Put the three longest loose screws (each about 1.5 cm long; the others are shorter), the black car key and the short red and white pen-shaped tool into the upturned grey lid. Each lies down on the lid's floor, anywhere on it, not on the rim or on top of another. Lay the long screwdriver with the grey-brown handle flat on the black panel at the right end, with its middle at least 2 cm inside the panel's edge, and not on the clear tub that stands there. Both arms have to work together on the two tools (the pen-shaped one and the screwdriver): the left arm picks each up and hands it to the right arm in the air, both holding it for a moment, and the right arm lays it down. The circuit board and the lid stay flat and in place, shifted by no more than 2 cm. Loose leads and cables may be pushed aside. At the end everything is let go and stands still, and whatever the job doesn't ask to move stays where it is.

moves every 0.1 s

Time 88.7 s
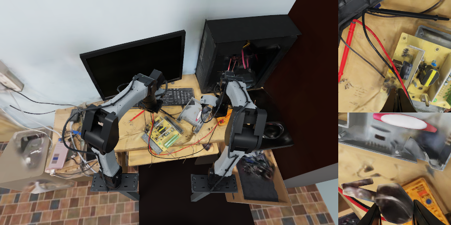C559 R566701371493600502531500595032 L485696371506599511590500455003

R524470497 L534501513506498497500
R521480496498497500500 L533500515507497496500
R520489494497497500500 L535499517509497496500
R525491497497497500500 L541499519510497496500
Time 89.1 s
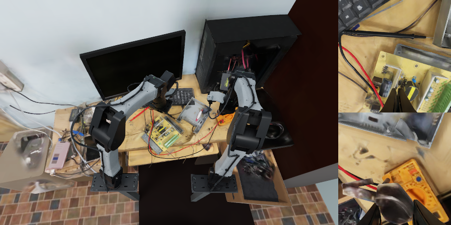C559 R572695371494600502531500595032 L495697373508599515589500454003

R521493498 L534500516508498496500
R513494498 L534500517508497496500
R505495497 L535499518508497496500
R504495497 L541499521510497496500
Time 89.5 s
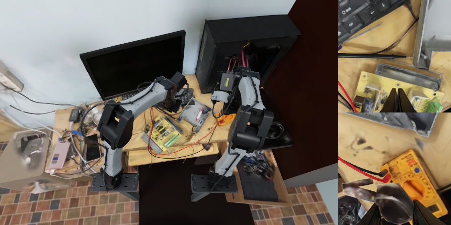C559 R576695371493600501530501595032 L508698376511597521588500453003

R504495498 L535499516508498496500
R504495499 L535500516508498496500
R504495499 L535499518509498496500
R504495499 L542500521510498495500
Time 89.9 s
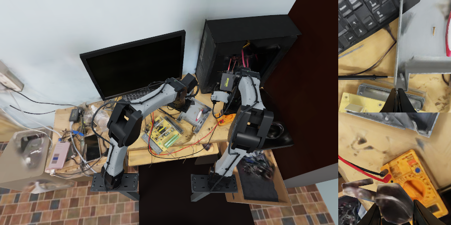C559 R576695371493600501530501595032 L520699378514596526587501451003

R504495499 L534500517509498495500
R504495499 L533506517508498496500
R504496499 L531511519507497496500
R503498499 L537516524508497496500
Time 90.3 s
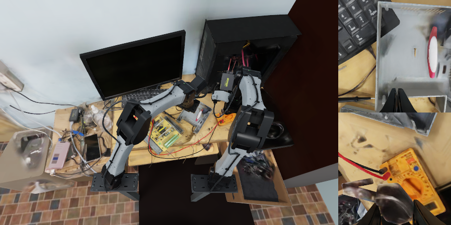C559 R576694371493600501529501596032 L531702381516594531587501450003

R502500499 L529514519506498496500
L522517517505498497500
L515517517504497497500
L515517519505497497500
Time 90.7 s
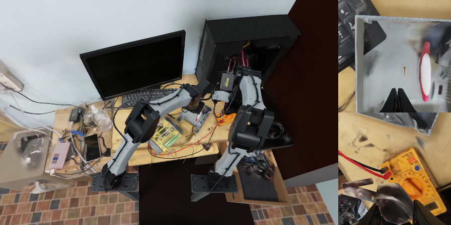C559 R577694370493600500529502596032 L537709384517593532586502450003

L513518518504497497500
L511515515504497497500
L509510513504497497500
L508507512504497496500
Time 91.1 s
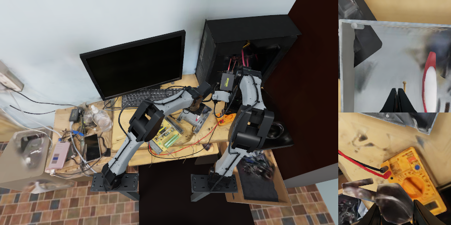C559 R577694370493600500529502596032 L539716386516593532587502450003

L507506511504498497500
L506507510503498497500
L505509508503498498500
L504510508503498498500
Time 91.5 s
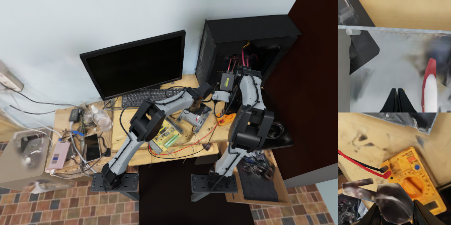C559 R577694370494600500529502596032 L540717387518593533587501450003

L504509507503498498500
L503508506502498498500
L501508505
L500508504
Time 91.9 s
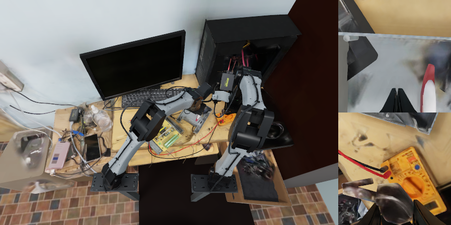C559 R577694370494600500529502596032 L541718388519592534587501450003

L500507503
L500507503
L499507503
L499506502
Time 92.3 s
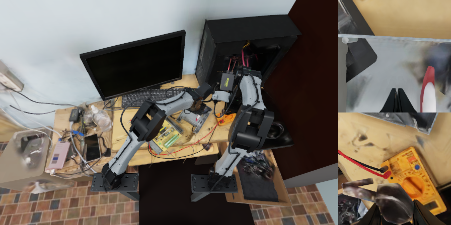C559 R577694370494600500529502596032 L542718388519592535587501450003

L498506502
L498506502
L498506502
L498505502
L498506502
L498506502
L498506502
L498506502
L498506502
L498506502
L498505502
L498505501
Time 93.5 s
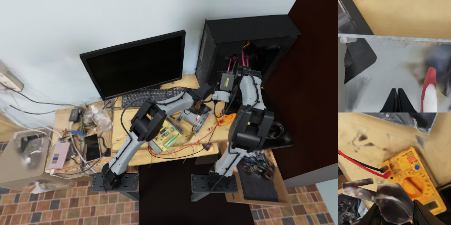C559 R577694370494600500529502596032 L542719388519592535587501451003

L499503501
hold
L499500502
L499500502
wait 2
L499500501501499500512
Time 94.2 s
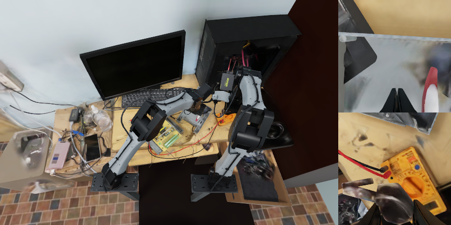C559 R577694370494600500529502596032 L541719388519592535587501451004

L499500501501499500512
L499501501500499500508
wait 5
L498487497501500500500
L495475494502500499500
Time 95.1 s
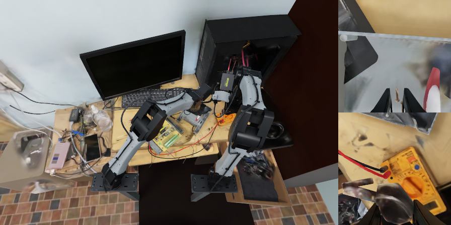C559 R577694370494600500529502596032 L541720388519592535588501452014

L491461490503500499500
L486448487504500498500
L486436487506500496500
L491444491506500496500
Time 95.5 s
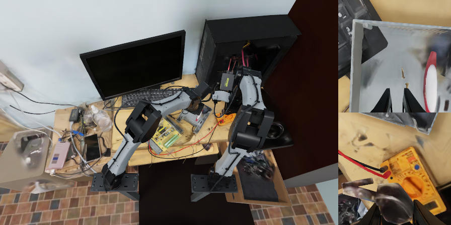C559 R577694370494600500529502596032 L537711386519591537588501452014

R495500501501501501500 L483452491505502497500
R490501502 L473464488503504499500
R486501503 L463467485501506500500
R487501502 L473467491502505499500
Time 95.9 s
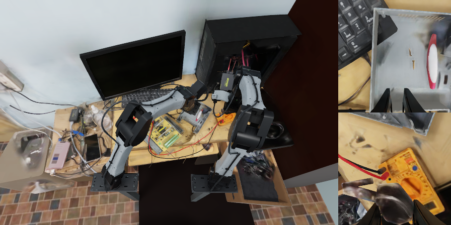C559 R576694371494600501530501596032 L530704382519591537587502451014

R482501502501500501500 L471469496502506498500
R478502503 L466478494501508498500
R474502504502500501500 L457485490499510500500
R478502502 L467483494501508498500
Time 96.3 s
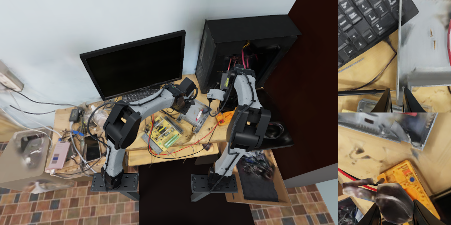C559 R571694374494600503528499596032 L518702380518592535585503448014

R477502502 L471480496502509497507
R473501504502502501500 L470481494502511497507
R467502505502502501500 L463483492501511497500
R473502503 L471483495502509497500
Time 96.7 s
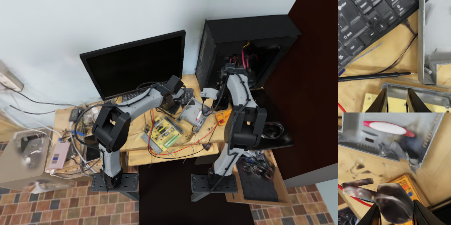C559 R563694376494600504528497596032 L506701380519593532582503443020

R475502503501502501500 L472483494502510497500
R474503503501503501500 L471484492502511497500
R469503505502502501500 L463486490500512498500
R475503504 L470485493501510498500
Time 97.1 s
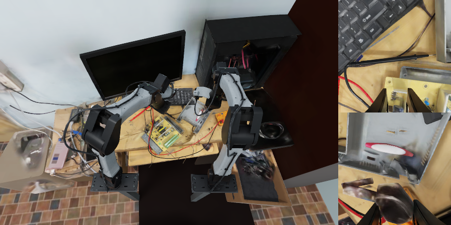C559 R555694378494600506528496596032 L494700379521593530579502439020

R476505505 L471485492501511498505
R475507507501503500500 L469489487500512498505
R470509509 L462490484499513499500
R475506508502502500500 L469489487500510499500
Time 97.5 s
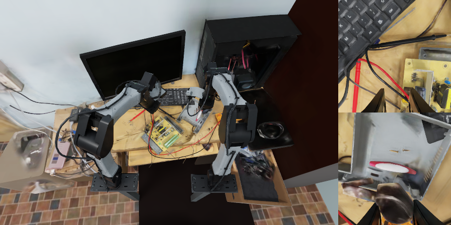C559 R547697379494600506529496596032 L483699379522594527576502435025

R480506510503502500500 L471488487500511499500
R481508512503502500500 L471490486499512498500
R478512513 L463491484499513498500
R481511511 L470491486499510498500
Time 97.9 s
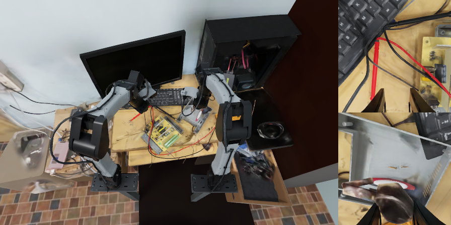C559 R542700382494600506530496595032 L471699378522594524572501431025

R484515511500502500500 L474496486500512498505
R487518512499502500500 L475502487500513498505
R486524513498501500500 L469508486499513498500
R488519509 L476503489500510498500
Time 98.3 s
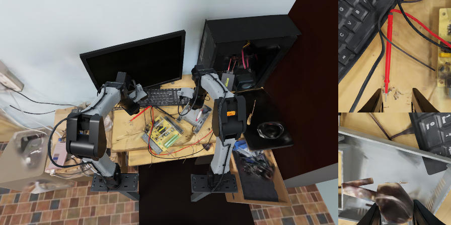C559 R539706385494600503531499595032 L460702377522595521568500426029

R489517508499500500500 L488512493501509498500
R490515509 L498523496501508497500
R490517510500500501500 L500532499501506496500
R492515507 L500524502501504496500
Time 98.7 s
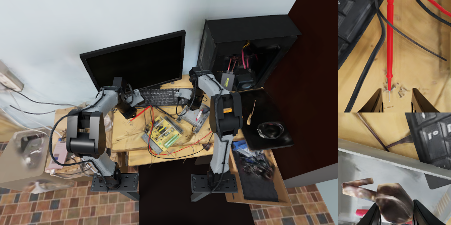C559 R537712387494600502531500595032 L456710375523596518564499423029

R493514506499500501500 L502518507503503496500
R493512504 L504513509504503496500
R493512504 L506514507503503496500
R493510502 L506512504502503496500
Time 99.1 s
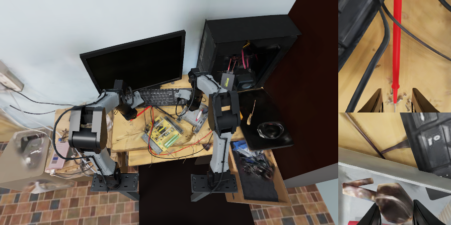C559 R537716389494600501531501595032 L456716377523596518564500423029

R493509501 L506509504502503497500
R494509499 L507506504503502497500
R494510497 L507506504502502497500
R494511496 L507507502501502497500
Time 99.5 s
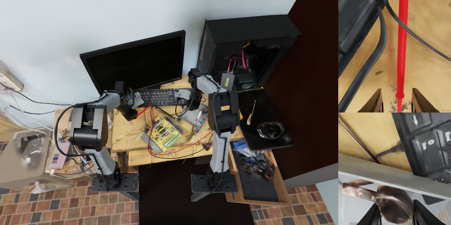C559 R537717390494600503531499595032 L456719379523595520564501423029

R494511495 L507507502501502497500
R494512494 L507506502501502497500
R495511493497500501500 L507504501501502497500
R495509493 L507502500501502497500
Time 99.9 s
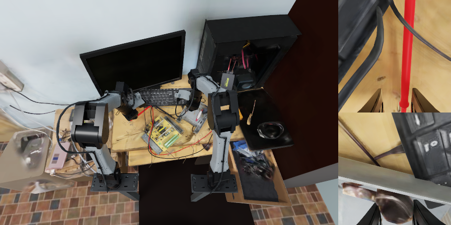C559 R537718390494600502531500595032 L456722380523595520563501423029

R495508494 L507500498501502497500
R495506494 L507499498500502497500
R495505494 L507499497500502497500
R495505495 L507499497500502497500
R495505495 L507498497500502497500
R494505495 L507498497500502497500
R494505495 L507498497500502497500
R495505495 L507498497500502497500
R495505495 L507498497500502497500
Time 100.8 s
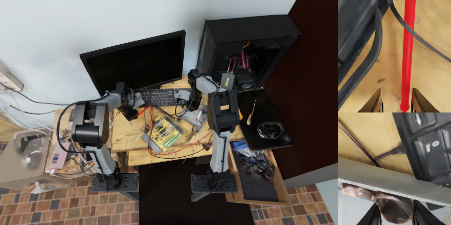C559 R537719390494600502532500595032 L457722380523595520563501422029

R494505495 L506498497500502497500
R494505495 L504498498500501497500
R495505495 L503498499
R494505495 L502498499
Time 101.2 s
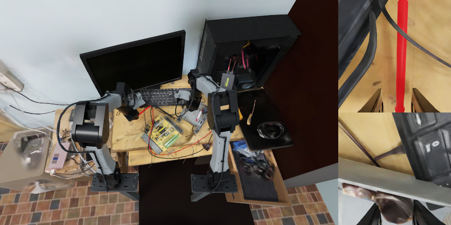C559 R537719390494600502532500595032 L458722380525595520563499422029

R495505495 L501498499
R495505495 L501498499
R494505495 L501498500
R495505495
R495505495 L500498500
R495505495 L500498500
R494505495 L500498500
R495505495 L500498500
R495505495 L500498500
R495505495 L500498500
R495505495 L500498501
R495505494 L500497501
R496504495 L499497501
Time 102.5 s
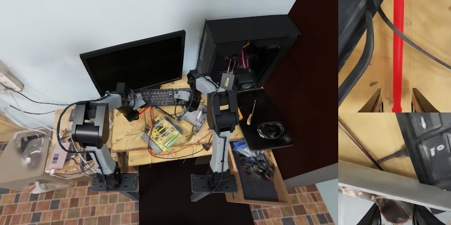C559 R536719390494600502532500595032 L458722379526595519562498422029

R498502497 L499497501
R498502497 L499497501
R498502497499499500514 L500501502501500500495
R498502497499499500513 L501504502501500500495
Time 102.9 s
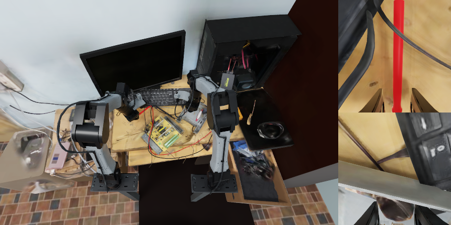C559 R536719390494600501531501595040 L458722379526595519562498422027

R498502497499500500509 L501504502501500500488
R499502497 L500503502501500500488
R500490497 L500501501500500500489
R500478497 L500500500500500500491
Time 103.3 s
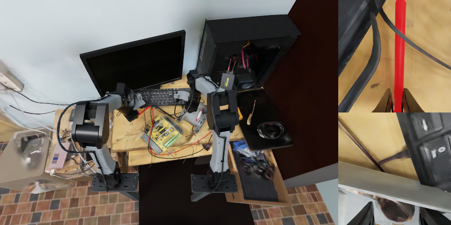C559 R535719389494600501532501595044 L458723379527594520562499422010

R501463496 L501498499500498500493
R502451498 L501496499500497500495
R503445496 L501494498499496501495
R511444488502499500500 L503494496499493501495
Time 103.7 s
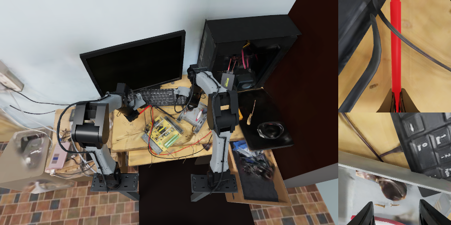C559 R535710390494600500532502595044 L459722379527594520563499423007

R518445480 L504494495500491501495
R523447475503499500500 L504494494500489501504
R531457472504499500500 L503495495501487502500
R535467468504499500500 L503496496501485502500
